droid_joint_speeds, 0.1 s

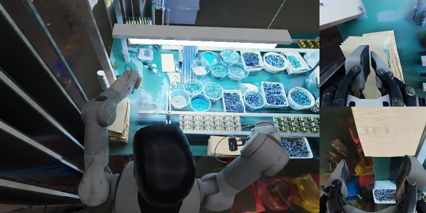R joints -108 77 48 -114 -50 -32 -29, 258 -492 138, 0 0 -100, 100 -4 0, 82. L joints -29 -86 65 -60 -49 11 -57, 596 232 171, 27 29 -92, -24 -90 -36, 0. Camera -88 0 1198, 50 1 -87, 4 -100 2

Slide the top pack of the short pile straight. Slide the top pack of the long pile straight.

[0.12, 0.25, 0.17, -0.28, 0.21, -0.04, 0.09, 0.03, 0.03, 0.13, 0.00, 0.05, 0.12, -0.32, 0.11, 1.00]
